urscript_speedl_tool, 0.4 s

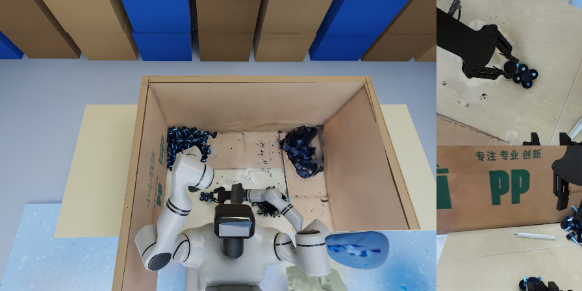R -9 1159 185, -83 54 8, 10 0 100, 23. L -101 1087 259, -1 100 0, -92 -1 -38, 32. Camera 1237, 2 93 37, 100 -2 0

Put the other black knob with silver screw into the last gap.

speedl(in_tool([-0.040, 0.000, 0.048, 0.00, 0.00, 0.00]), a=5) # right
rq_move(255) # right
speedl(in_tool([0.000, 0.000, 0.000, 0.00, 0.00, 0.00]), a=5) # left
rq_move(125) # left
